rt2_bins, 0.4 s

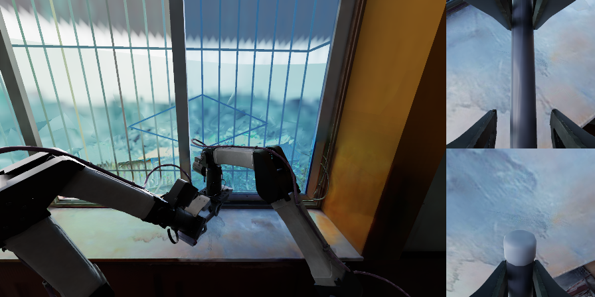R 343 20 94, -1 -1 -100, -57 -82 1, 17. L 269 71 87, 57 -38 -73, -57 -82 -1, 41. Camera -254 5 552, 95 -3 -31, -2 -100 2

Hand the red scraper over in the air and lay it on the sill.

0 128 128 128 128 128 128 255 128 127 129 127 128 129 255
